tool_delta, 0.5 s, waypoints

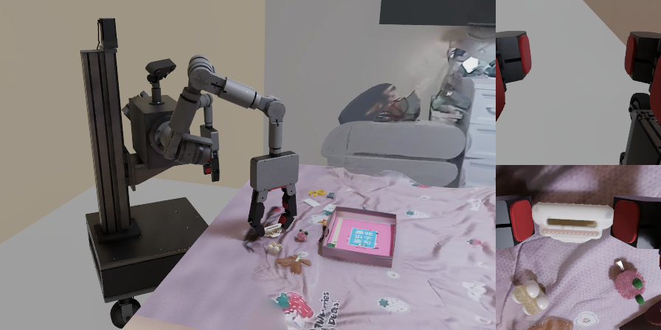R 94 835 1600, 0 100 0, 87 0 49, 58. L -211 1019 2614, 2 100 -1, 38 -1 -92, 106. Base. Head -52 38. Camera 859, 0 34 94, 100 0 0

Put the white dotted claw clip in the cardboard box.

R500498455500500500489 L500500500501499500500 B500500500 E500500
